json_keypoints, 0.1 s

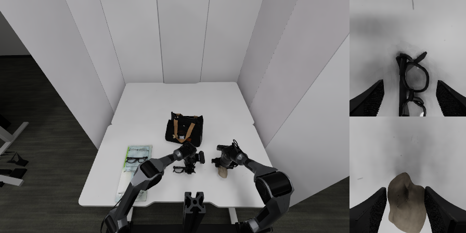R 311 -235 80, 14 -3 -99, -14 -99 1, 51. L 325 -38 39, 3 -3 -100, -100 -1 -3, 70. Camera -126 27 973, 69 2 -72, 1 -100 -2
{"right": {"points": [294.4, -231.0, 198.4, 315.9, -199.7, 79.1, 305.9, -270.2, 80.1]}, "left": {"points": [321.7, -34.2, 158.9, 280.0, -38.6, 37.8, 369.9, -37.8, 40.3]}}

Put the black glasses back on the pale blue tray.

{"right": {"points": [294.2, -230.8, 198.5, 315.1, -204.7, 79.4, 306.6, -264.9, 80.2]}, "left": {"points": [322.9, -36.7, 143.8, 278.5, -39.6, 23.5, 368.9, -37.9, 24.1]}}
